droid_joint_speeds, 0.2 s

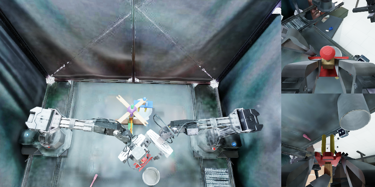R joints 3 -14 27 34 49 123, -117 -89 231, -47 47 -75, -71 -71 0, 43. L joints -5 11 -6 -36 49 55, -139 -60 259, -51 -54 -67, -71 70 -3, 21. Camera -253 -18 1228, 43 -3 -90, 1 -100 3

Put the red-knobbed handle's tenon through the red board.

[0.00, 0.00, 0.00, 0.00, 0.00, 0.00, 1.00, -0.01, -0.02, -0.02, 0.01, 0.01, -0.01, 1.00]
